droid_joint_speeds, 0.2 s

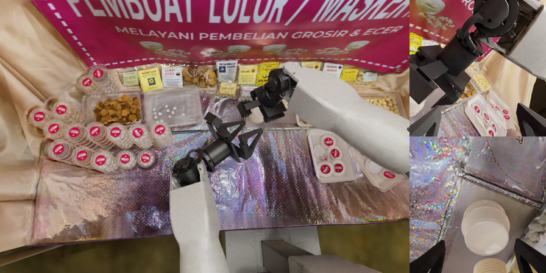R joints -36 6 55 49 58 -24 77, 566 162 66, -1 1 -100, 94 34 -1, 71. L joints -17 18 9 -92 40 28 61, 462 243 195, 57 -82 0, -58 -40 71, 77. Torso joints -168. Base. Camera 273 393 775, 28 -4 -96, -3 -100 3

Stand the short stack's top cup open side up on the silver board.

[0.00, -0.02, -0.01, 0.00, 0.01, 0.00, 0.00, 0.22, 0.00, 0.00, 0.00, 0.00, 0.00, 0.00, 0.00, 0.13, 0.000, 0.000, 0.000, 0.00]
